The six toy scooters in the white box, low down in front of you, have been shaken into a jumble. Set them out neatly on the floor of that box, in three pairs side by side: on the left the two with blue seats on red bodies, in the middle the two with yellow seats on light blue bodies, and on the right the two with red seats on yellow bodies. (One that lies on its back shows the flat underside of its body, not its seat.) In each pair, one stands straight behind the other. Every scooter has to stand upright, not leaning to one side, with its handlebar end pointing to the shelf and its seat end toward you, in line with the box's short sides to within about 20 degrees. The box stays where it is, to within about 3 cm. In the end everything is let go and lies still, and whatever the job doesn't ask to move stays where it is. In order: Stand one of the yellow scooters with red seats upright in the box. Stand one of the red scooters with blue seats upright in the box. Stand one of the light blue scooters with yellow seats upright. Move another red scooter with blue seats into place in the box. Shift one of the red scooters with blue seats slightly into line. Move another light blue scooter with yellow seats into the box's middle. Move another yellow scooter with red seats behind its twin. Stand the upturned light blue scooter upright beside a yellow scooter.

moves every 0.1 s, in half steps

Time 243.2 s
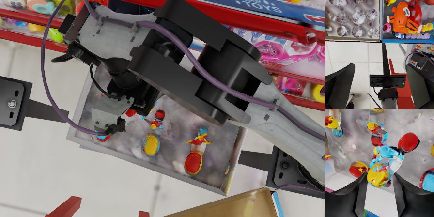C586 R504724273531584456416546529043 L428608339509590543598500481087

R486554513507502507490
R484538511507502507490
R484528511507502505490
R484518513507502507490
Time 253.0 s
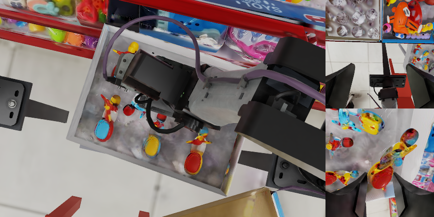C586 R518712270489597521540485590043 L428608339509590543598500481087

R576500450500644488490
R581518477511648492490
R580534494519644492490
R577538496516614489490
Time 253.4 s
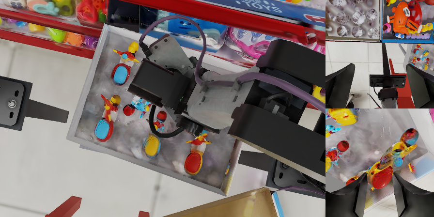C586 R524715265505597523587484547043 L428608339509590543598500481087

R572534495512584486490
R552516497508552488490
R536506499508530490490
R531500503506518491490
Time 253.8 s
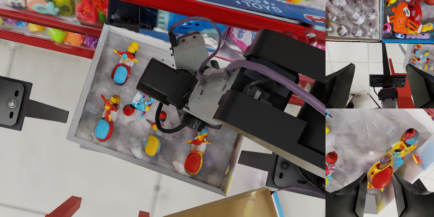C586 R528718264512597523595483524043 L428608339509590543598500481087

R533500502506512489490
R533500500504510489490
R533500500504508489490
R532500498502506489490
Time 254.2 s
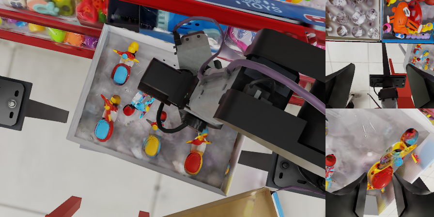C586 R529718265514596524596481520043 L428608339509590543598500481087

R526500497502504489490
R518500497501502492490
R511500496
R506500497
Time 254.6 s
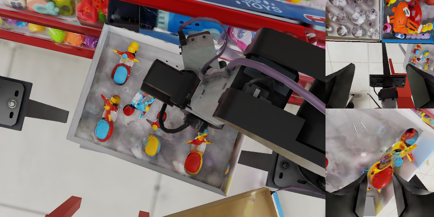C586 R532718265517595525596478518042 L428608339509590543598500481087

hold
hold
hold
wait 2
R490514502501500504490
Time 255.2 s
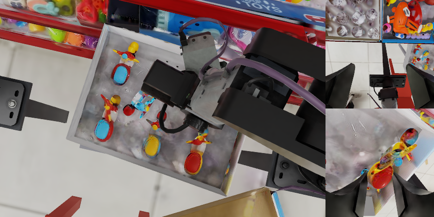C586 R533718264519595524595477518042 L428608339509590543598500481087

R486526503503504508490
R485544505503504508490
R475554509504504511490
R472552511504502511490
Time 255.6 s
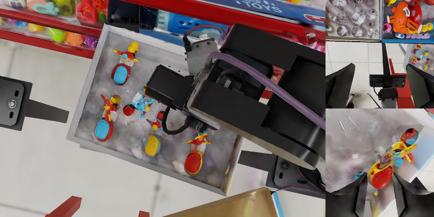C586 R536725262523595522595473518042 L428608339509590543598500481087

R464546517506502513490
R462532517507500515490
R468524514506500513490
R472512511504500511490
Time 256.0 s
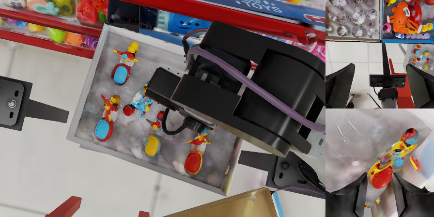C586 R536730262523595522595473518042 L428608339509590543598500481087

R472508513504500511490
R470504514504500511490
R470504514504500511490
R472504513504500511490
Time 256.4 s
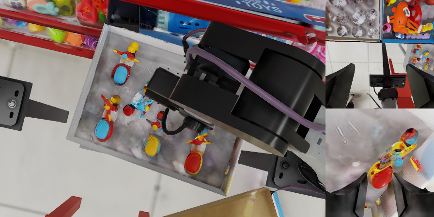C586 R536730263523595522595473518042 L428608339509590543598500481087

R472504511504500511490
R475504511504500509490
R483502507501500506490
R490502502
